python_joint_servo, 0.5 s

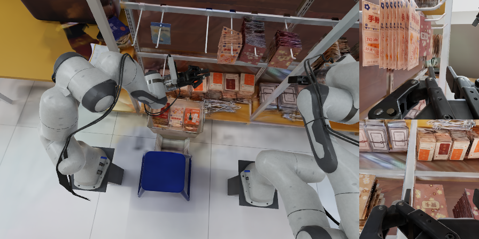R joints -3 -64 -7 -159 -3 126 -10, 348 -498 854, 49 2 -87, -3 100 0, 88. L joints -47 29 6 -124 -149 99 -21, 457 -122 707, 26 -94 24, -97 -26 3, 23. Camera -159 -25 1583, 37 2 -93, 9 -100 1
right.servo_j([-0.057, -1.114, -0.116, -2.783, -0.045, 2.192, -0.169])
right.gripper.move(0.088)
left.servo_j([-0.815, 0.497, 0.108, -2.164, -2.596, 1.726, -0.359])
left.gripper.move(0.023)

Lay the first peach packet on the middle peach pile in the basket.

left.servo_j([-0.789, 0.528, 0.082, -2.104, -2.595, 1.760, -0.386])
